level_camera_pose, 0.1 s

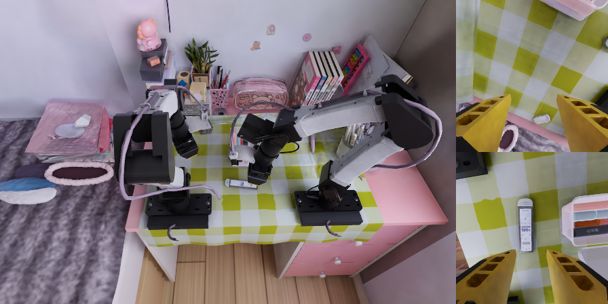R 78 683 470, -28 96 6, 12 -3 99, 43. L -137 654 566, 13 97 18, 41 11 -90, 67. Camera 743, 0 77 63, 100 0 0
R519671368472596506512497599043 L466664392513597518541511410067

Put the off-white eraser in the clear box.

R519671368472596506512497599044 L458666386512598517549509413068
